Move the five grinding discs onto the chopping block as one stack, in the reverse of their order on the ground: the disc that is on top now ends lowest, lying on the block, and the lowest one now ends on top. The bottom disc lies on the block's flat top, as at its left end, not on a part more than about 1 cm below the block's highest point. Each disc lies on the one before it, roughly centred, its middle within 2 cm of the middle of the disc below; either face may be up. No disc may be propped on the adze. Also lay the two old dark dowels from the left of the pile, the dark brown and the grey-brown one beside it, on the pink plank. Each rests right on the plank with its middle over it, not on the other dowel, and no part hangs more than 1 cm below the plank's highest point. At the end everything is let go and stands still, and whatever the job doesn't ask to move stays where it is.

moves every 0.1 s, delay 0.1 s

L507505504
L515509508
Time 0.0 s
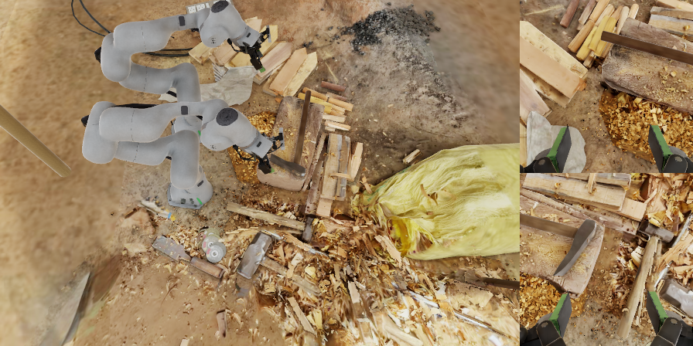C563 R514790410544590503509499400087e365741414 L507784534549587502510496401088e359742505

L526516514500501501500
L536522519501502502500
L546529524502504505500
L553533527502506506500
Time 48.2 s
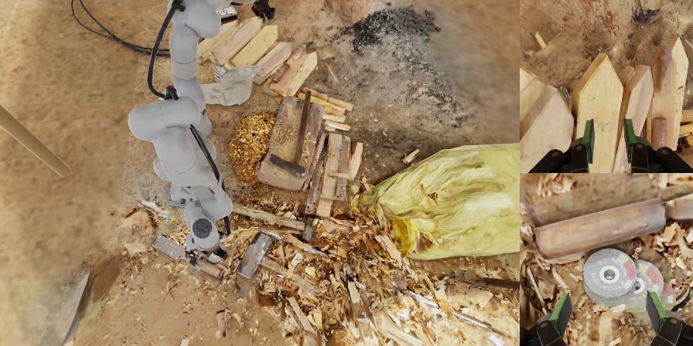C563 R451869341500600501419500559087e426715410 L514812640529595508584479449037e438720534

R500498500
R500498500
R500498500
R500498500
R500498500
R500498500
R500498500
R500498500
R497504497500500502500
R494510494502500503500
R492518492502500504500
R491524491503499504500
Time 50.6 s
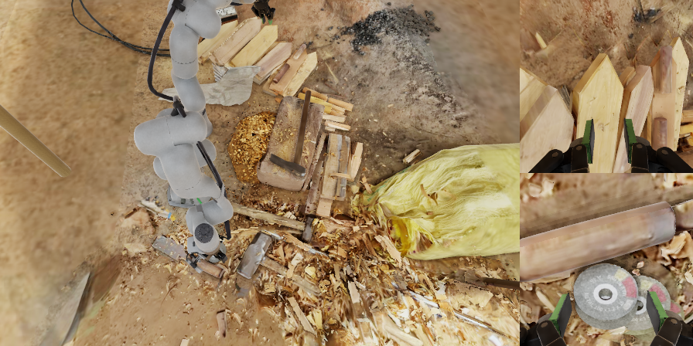C563 R449878341498600502420497561087e432717397 L514812640529595508584479449037e438720534

R498509493
R498509493501498502500
R498509493501498502500
R498509493502498502500
R498509494502498502500
R498509494502498502500
R498509494502498502500
R498509494502498502500
R498509494502498502500
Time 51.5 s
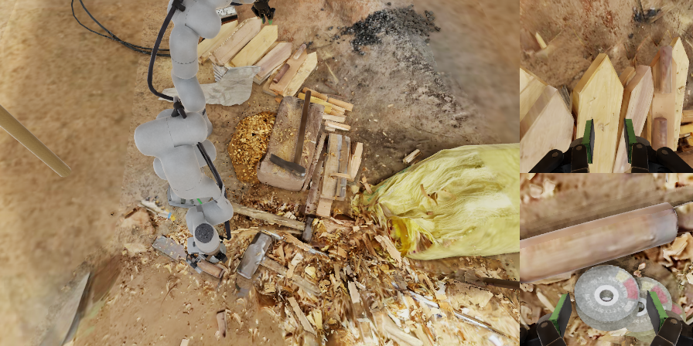C563 R449878340498600502420497561087e432718396 L514812640529595508584479449037e438720534

R498509494502498502500
R497507496
R497504497
R498501499
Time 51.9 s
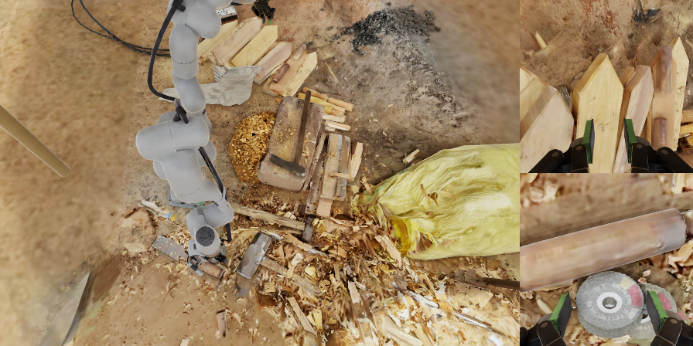C563 R449881339496600503420495560087e434719393 L514812640529595508584479449037e438720534

R498499500
R498498500
R498498501
R498498501
R498498501
R498498501
R498498501
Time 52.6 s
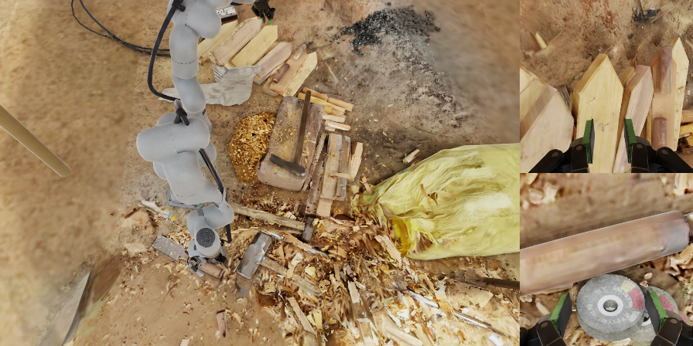C563 R449881339496600503420495560087e434719392 L514812640529595508584479449037e438720534

R498498501
R499498501
R499498501
R500498501
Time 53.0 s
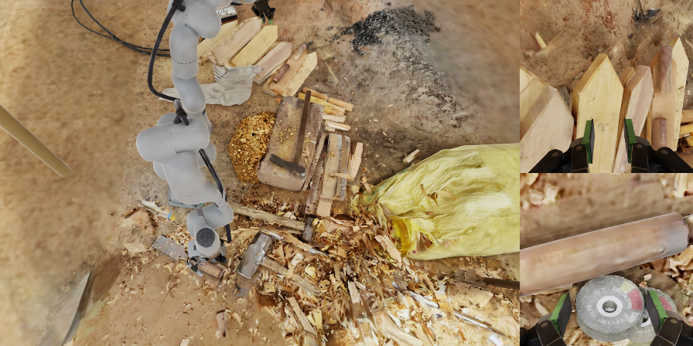C563 R449881338496600503419495559087e434719392 L514812640529595508584479449037e438720534

R500498501
R500498501
R500497501
R500497501
R500497501
R500497500500500500482
R500497500500500500482
R500497500499500500483
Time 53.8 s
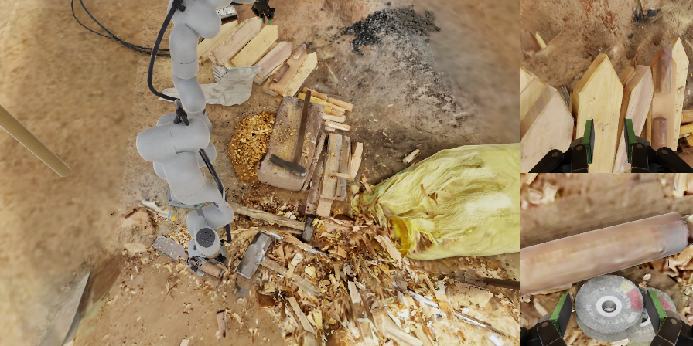C563 R449881338496600503419495559082e434719392 L514812640529595508584479449037e438720534

R498498502500501500492
R498499502500501500492
R498499502500501500492
R499499502
R499499502
R499499502
R499499502
R499496502
R499494503
R500486503
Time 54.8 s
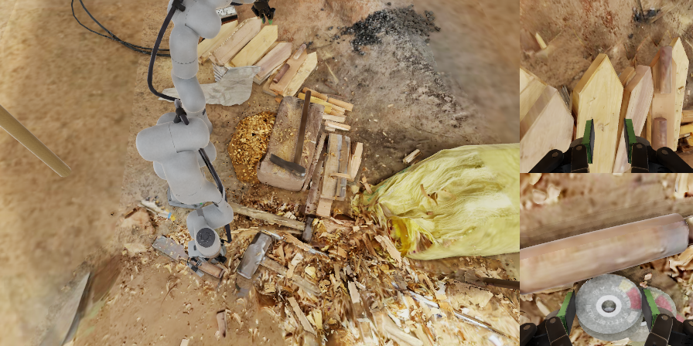C563 R449881338496600503419495558077e434719393 L514812640529595508584479449037e438720534

R501479503
R502469503
R503462503
R503461504
